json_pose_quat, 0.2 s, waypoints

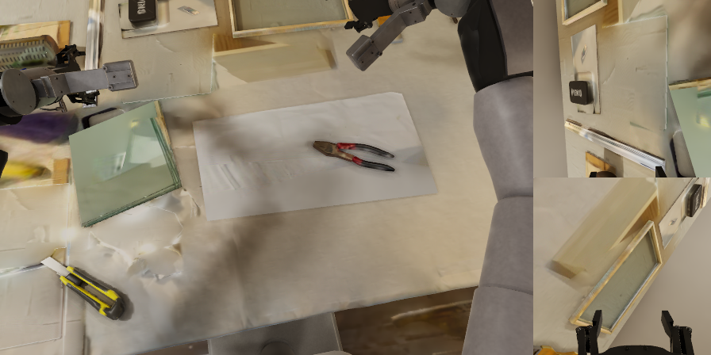R 709 -256 162, 62 44 -65, 36 57 73, 70. L 656 278 143, 70 -8 -71, -71 1 -71, 70. Camera 155 -11 700, 37 -5 -93, -17 -99 -1
{"right": {"position": [0.709, -0.256, 0.162], "rotation": [0.238, 0.307, 0.855, 0.345], "gripper": 0.070}, "left": {"position": [0.656, 0.278, 0.143], "rotation": [0.245, -0.640, 0.666, -0.295], "gripper": 0.070}}

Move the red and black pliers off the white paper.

{"right": {"position": [0.682, -0.257, 0.144], "rotation": [0.255, 0.131, 0.914, 0.286]}, "left": {"position": [0.650, 0.286, 0.128], "rotation": [0.259, -0.558, 0.759, -0.215]}}
